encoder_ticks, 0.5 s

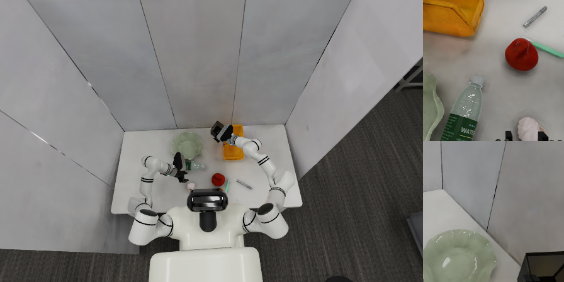R joints 44 98 -101 -79 -123 -51 155, 541 -58 242, 60 53 -60, 76 -62 20, 2. L joints -28 -111 81 96 132 106 -124, 315 135 132, 7 -41 -91, -99 -17 0, 37. Camera -120 -20 1400, 47 -1 -88, -4 -100 -1
2544,3158,896,1153,645,1468,3810,2,1731,780,2972,3136,3545,3259,636,37

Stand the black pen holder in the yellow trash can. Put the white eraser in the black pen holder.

2615,3153,939,1165,503,1337,4097,0,1734,799,2996,3139,3521,3239,617,36
